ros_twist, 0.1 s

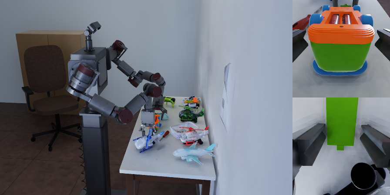R 359 -186 10, 0 0 -100, 99 -15 0, 45. L 390 -2 67, -9 -87 -49, -99 10 -1, 82. Camera 515 -1774 879, -10 93 -34, 99 11 0

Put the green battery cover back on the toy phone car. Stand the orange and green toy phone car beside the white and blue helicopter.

right_twist: {linear: {x: 0.013, y: 0.000, z: 0.019}, angular: {x: 0.03, y: -0.05, z: 0.05}}
right_gripper: {position: 0.043}
left_twist: {linear: {x: 0.000, y: 0.000, z: 0.000}, angular: {x: 0.00, y: 0.00, z: 0.00}}
left_gripper: {position: 0.083}
